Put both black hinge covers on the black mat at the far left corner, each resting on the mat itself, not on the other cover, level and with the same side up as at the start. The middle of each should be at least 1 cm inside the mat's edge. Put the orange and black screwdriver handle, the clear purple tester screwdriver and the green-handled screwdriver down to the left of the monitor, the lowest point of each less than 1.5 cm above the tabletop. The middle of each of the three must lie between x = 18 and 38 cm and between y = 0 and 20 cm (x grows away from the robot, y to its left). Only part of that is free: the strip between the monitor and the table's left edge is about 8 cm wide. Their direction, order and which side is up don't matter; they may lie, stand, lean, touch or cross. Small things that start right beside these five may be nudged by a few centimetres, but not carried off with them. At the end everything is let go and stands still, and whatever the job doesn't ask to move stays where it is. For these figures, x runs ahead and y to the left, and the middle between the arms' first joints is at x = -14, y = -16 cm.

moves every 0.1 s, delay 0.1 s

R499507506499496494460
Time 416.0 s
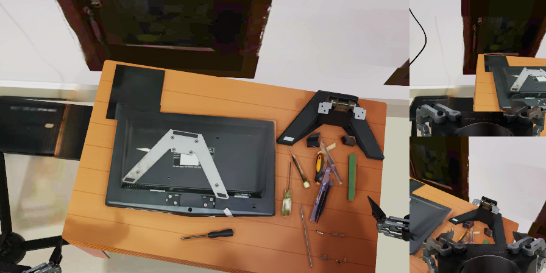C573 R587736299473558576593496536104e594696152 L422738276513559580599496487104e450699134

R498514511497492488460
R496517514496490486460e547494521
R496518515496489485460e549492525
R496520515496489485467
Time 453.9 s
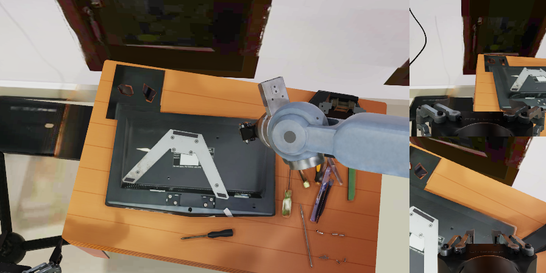C573 R525764334484594531595507529031e618659285 L422738276513559580599496487104e450699134

R531499486497511499500e519504482
R532500484496511499500e519505480
R533501484495511499500
R532501485495511498500
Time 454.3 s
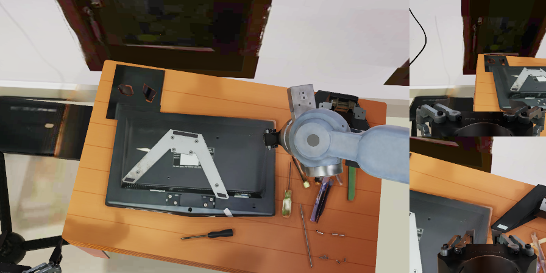C573 R539764328491596528599506513031e625659278 L422738276513559580599496487104e450699134

R533501486496512498500
R532500485496511499500
R533501484496511498500
R519500491498507499500e509504487
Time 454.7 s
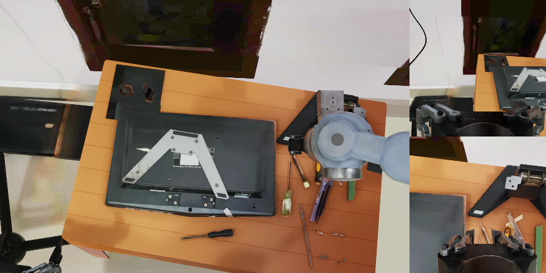C573 R553764323498597523600503496031e631658271 L422738276513559580599496487104e450699134

R515502492497506499500e507506489
R519504491497508499500
R521505493497508499500
R513503495498505499500
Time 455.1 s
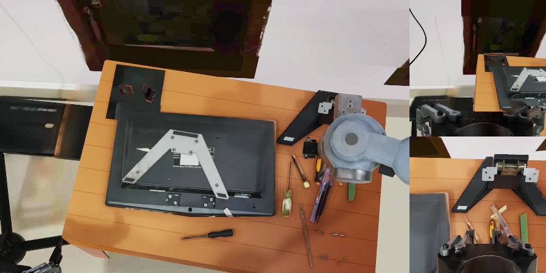C573 R560765319501598519599501486031e634658267 L422738276513559580599496487104e450699134

R509506499
R507509499
R508511499
R507509499499502499500
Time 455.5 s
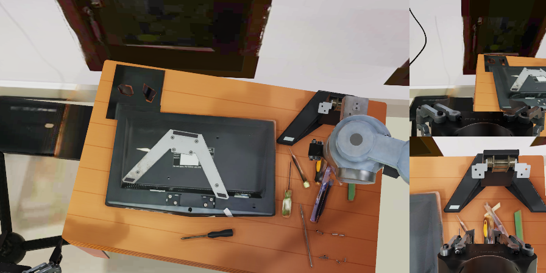C573 R563768319502598518599501483031e635659266 L422738276513559580599496487104e450699134

R506508499
R504507499
R504507499
R505506500
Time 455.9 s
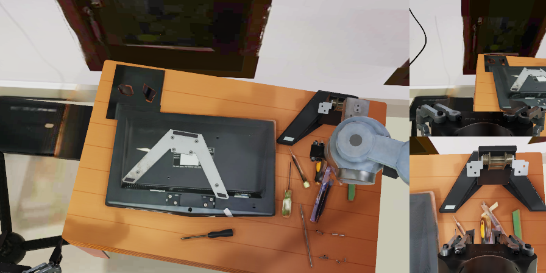C573 R564770318503598517598500481031e635660266 L422738276513559580599496487104e450699134

R505506500
R503504499
R503502499
R502501500
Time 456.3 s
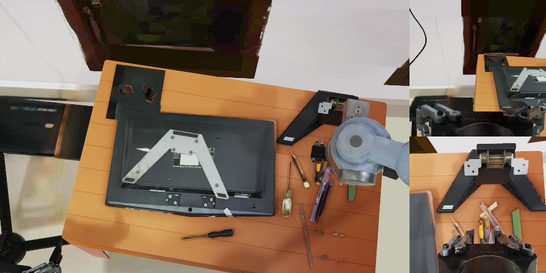C573 R565772318503598517598500481031e635660266 L422738276513559580599496487104e450699134

R502501500
R502501500
R502501500
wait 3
R501511501
R502521503
R502521502
R501515502
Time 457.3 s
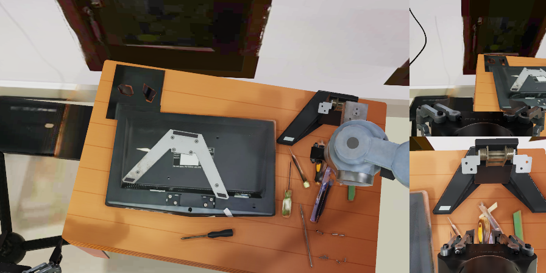C573 R566777319503598517598500481031e634662267 L422738276513559580599496487104e450699134

R499510502
R497509502
R497508503
R498508502
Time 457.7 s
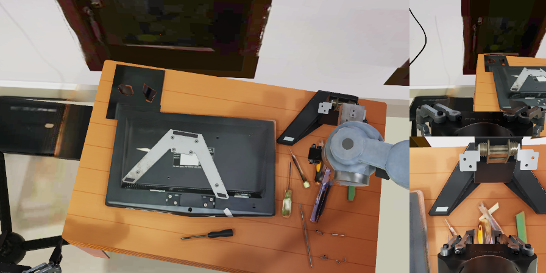C573 R566782320503598517598500481031e633664268 L422738276513559580599496487104e450699134

R499505501500500500494
R499502500500500500494
R499500501500500501491
R499500500500500501493
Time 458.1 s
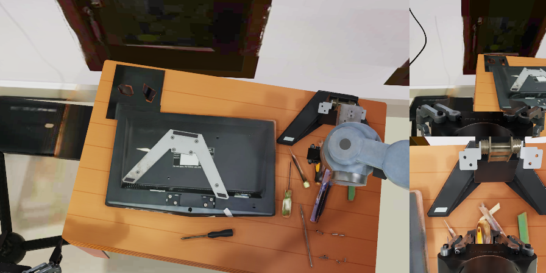C573 R566783320503599517598500481026e632664269 L422738276513559580599496487104e450699134

R500500500500500500495
R500500500500500500495
R500500500500500500495
R500495500500500500504
R500491500
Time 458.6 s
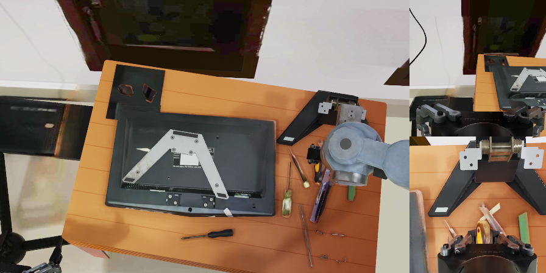C573 R566783320503599517598500481025e632664268 L422738276513559580599496487104e450699134

R499477501
R498467502e508494489
R497476504e505499492
R496493501
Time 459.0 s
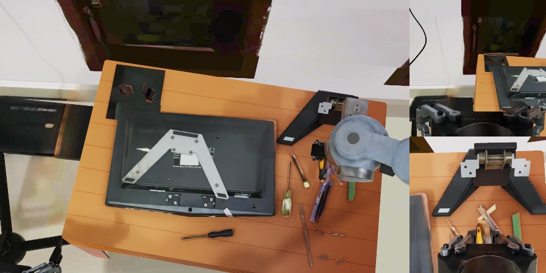C573 R566775320504599517598500481025e634662266 L422738276513559580599496487104e450699134

R499500498
hold
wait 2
R485494502500500502500
R471489503501500504500
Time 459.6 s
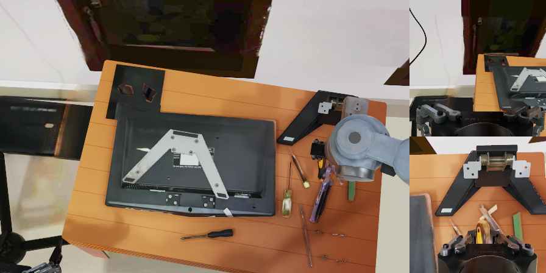C573 R565774320503599516598500481025e634663266 L422738276513559580599496487104e450699134

R467488505502499504500
R469489503501499503500
R466489503501499504500
R464488504501499505500e490511510
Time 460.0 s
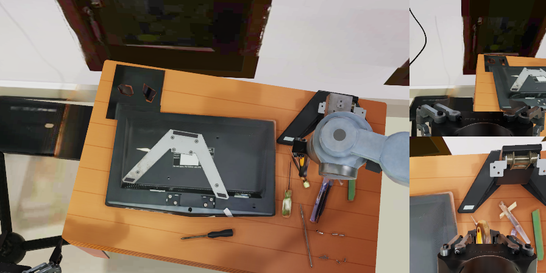C573 R552770321498598517598506481025e631664271 L422738276513559580599496487104e450699134

R465489504501499505500e489512509
R464491503501499505500
R465491502501499504500
R465491503501499504500
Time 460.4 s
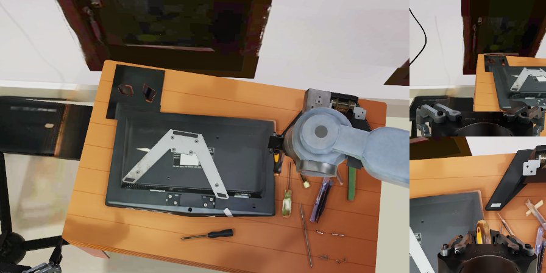C573 R538765321491598518598512482025e626668275 L422738276513559580599496487104e450699134

R464491504501499504500
R466492504501500504500
R465493504501500504500e482514512
R465494505501499503500e480516512
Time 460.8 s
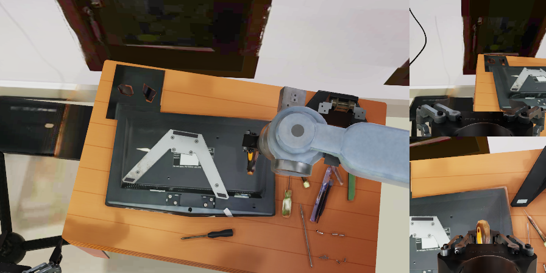C573 R523762322485597519597518483025e619670281 L422738276513559580599496487104e450699134

R465496503501499503500
R465497504501500504500
R464498504500500504500
R465499504500500503500
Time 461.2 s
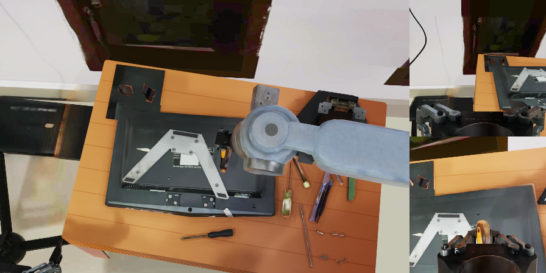C573 R509760323480596520596523484025e611675285 L422738276513559580599496487104e450699134

R465500504501500504500
R465501504501500504500
R466502504501500503500
R465502504501499504500e476516506
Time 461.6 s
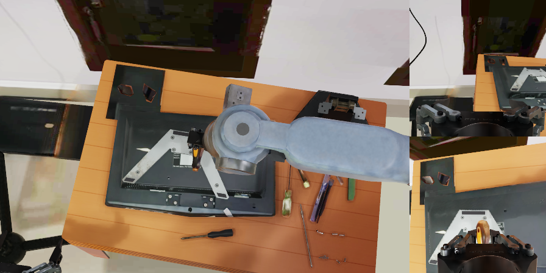C573 R494760323475595520595528485025e601679290 L422738276513559580599496487104e450699134

R465503504501499504500e476518504
R465504503500500504500
R464503503501500504500
R465504505501500504500
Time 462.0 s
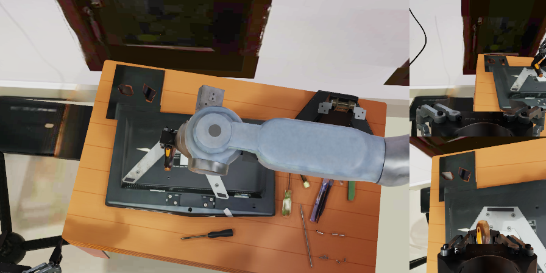C573 R479761324470593521593534486025e591685292 L422738276513559580599496487104e450699134

R466505503500500504500
R467506504501500503500
R465506504501500504500
R466507503501500504500e475515498
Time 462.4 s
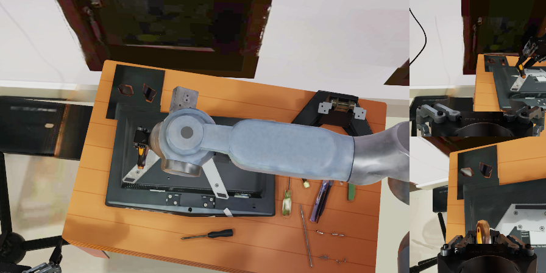C573 R465762325464591522591539487025e581688293 L422738276513559580599496487104e450699134

R468509504501500503500e475516496
R465509503500500504500
R466508504500500504500
R472515505500500503500
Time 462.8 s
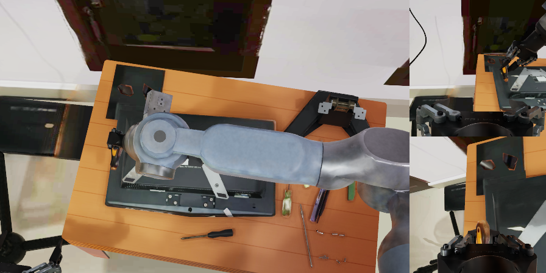C573 R450765325459588522589544488025e571693292 L422738276513559580599496487104e450699134

R476521505501500502500
R488518503
R493517502
R493517504
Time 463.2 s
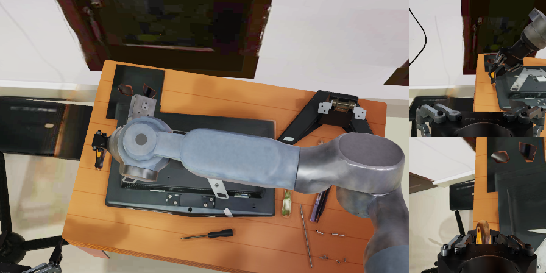C573 R442772326456587523588547488025e563696291 L422738276513559580599496487104e450699134

R494519501
R495515502
R496512502
R496509501
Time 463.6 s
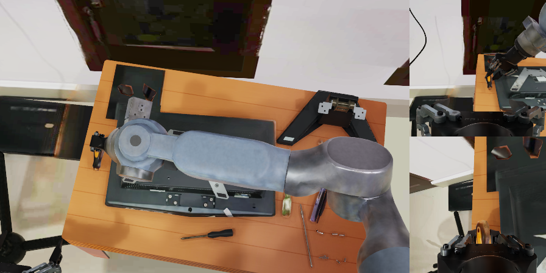C573 R440778328456587523588547488025e560698289 L422738276513559580599496487104e450699134

R498506500
R498505500
R498506500
R497507500
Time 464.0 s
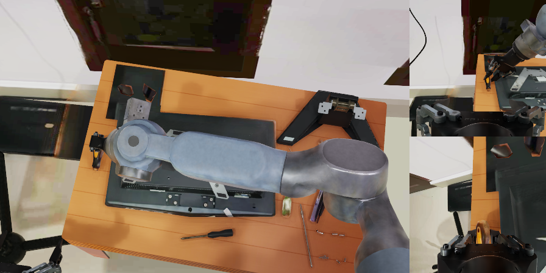C573 R439780328457587523588547488025e559698289 L422738276513559580599496487104e450699134

R498506500
R497503500500500500514
R496501500500500500509
R497500499500499501505
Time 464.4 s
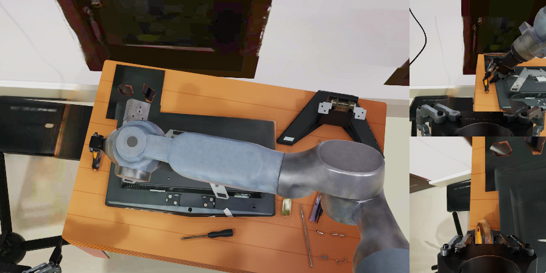C573 R438782328457587523588547488030e558699288 L422738276513559580599496487104e450699134

R499500500
hold
hold
hold
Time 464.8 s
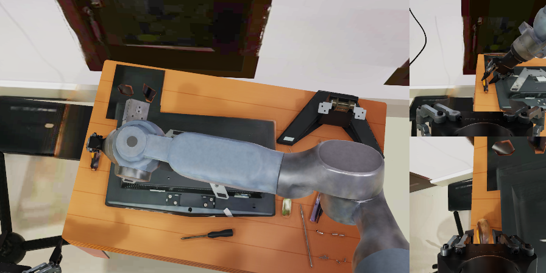C573 R438782328456587523587547489033e558699288 L422738276513559580599496487104e450699134

R500498499
R502496499
R506487496
R510479495
R516466492500500499494
R523459488500500498494
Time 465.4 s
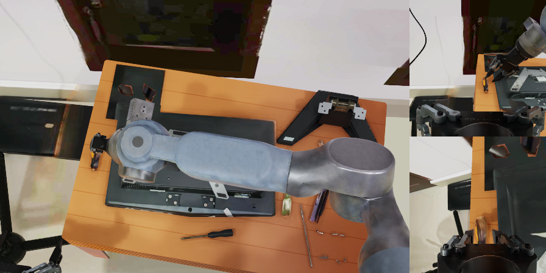C573 R442776326457588522588546488033e562697290 L422738276513559580599496487104e450699134

R524465488501499498494
R525476487500499498500
R529485487499500497500e524499497
R530487489500500497500e525499496
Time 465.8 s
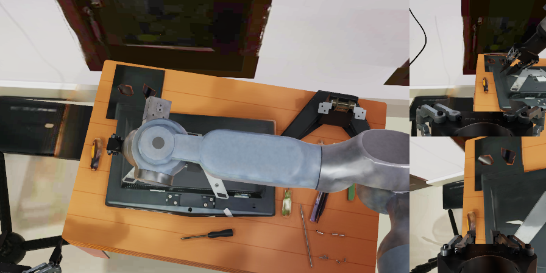C573 R454765322461589522590542487026e573693292 L422738276513559580599496487104e450699134

R528490487500499497500
R530492486499499496500
R531493487499500495500
R530494488500500495500
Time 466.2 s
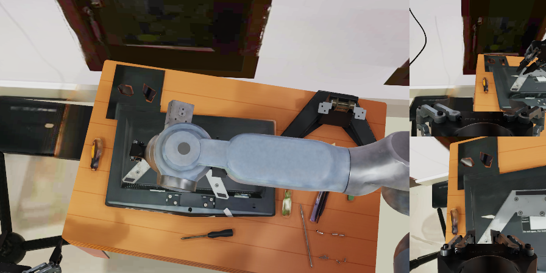C573 R467762318467592521592536487026e582692290 L422738276513559580599496487104e450699134

R530495487500499496500
R533497487499500495500
R532498488499500495500e521484500
R530498487500499496500e522482500
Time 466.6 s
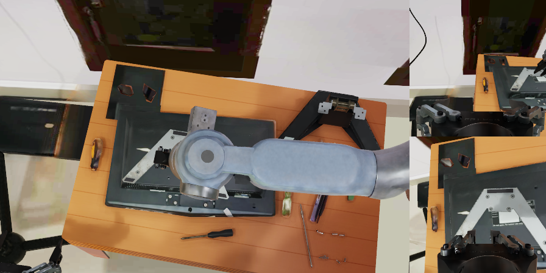C573 R481761313474594520595529486026e591689289 L422738276513559580599496487104e450699134

R533498488500499496500
R532499487499500496500
R532500487499500495500
R533500486499500495500e520481497
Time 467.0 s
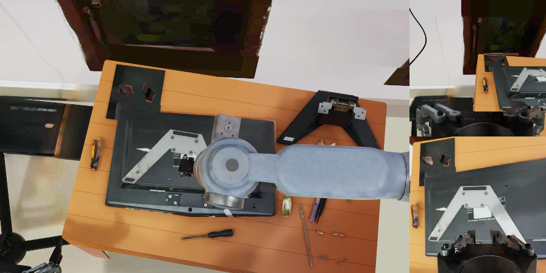C573 R495760309479596520596523486026e600683288 L422738276513559580599496487104e450699134

R532500487500500496500e520479498
R532500490500499495500
R533501487499499495500
R532501488500500495500
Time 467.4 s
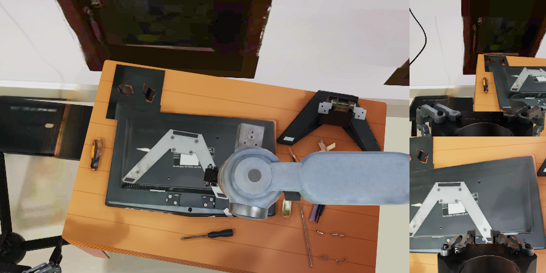C573 R509761304486597519598517486026e608677286 L422738276513559580599496487104e450699134

R532501487500500496500
R532502486499500496500e520481491
R532502487499500496500e519479492
R532502489500499496500
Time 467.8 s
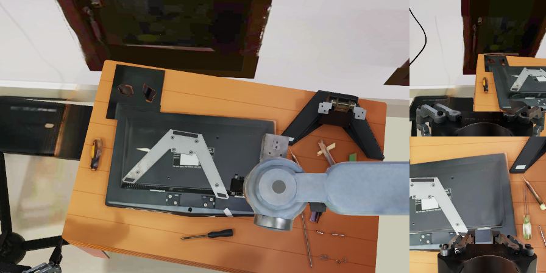C573 R522762300493598518598510485026e617673282 L422738276513559580599496487104e450699134

R533503488499499496500
R532504487499500496500
R528505490500500496500
R523507490499500496500e509489494
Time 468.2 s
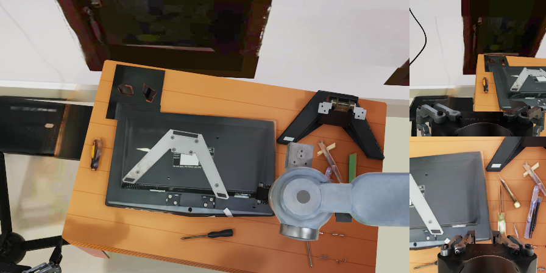C573 R536763296498598518599505485026e624668277 L422738276513559580599496487104e450699134

R519507491499500497500e505488498
R511503497
R506506499
R504509501
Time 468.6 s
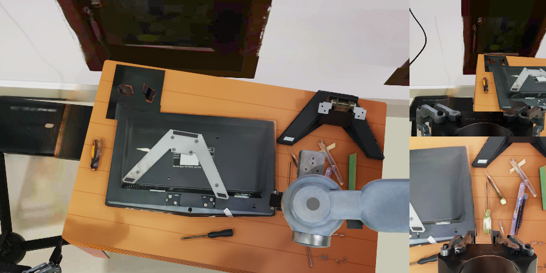C573 R542766294501599517599501485026e627665275 L422738276513559580599496487104e450699134

R506510499
R505508499e498495504
R504507500e497493506
R504505502
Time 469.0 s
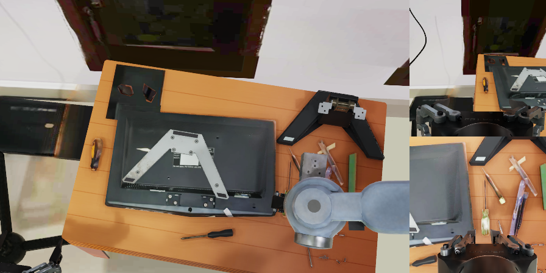C573 R544769293501599517599501485026e627664274 L422738276513559580599496487104e450699134

R503505501500500499500
R503506500
R502506500
R501503499
